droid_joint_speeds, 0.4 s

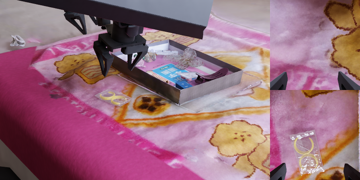R joints -72 15 97 -78 -71 23 63, 428 27 85, -4 22 -98, 100 -1 -4, 75. L joints 63 -50 -73 63 46 -48 -43, 532 352 93, 28 -18 -94, -90 -39 -19, 67. Camera -71 -758 491, 51 73 -45, 82 -58 0

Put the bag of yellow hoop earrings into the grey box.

[-0.02, 0.00, 0.05, 0.01, 0.12, 0.36, -0.14, 0.26, 0.01, -0.18, -0.01, 0.00, -0.21, -0.35, 0.20, 0.32]
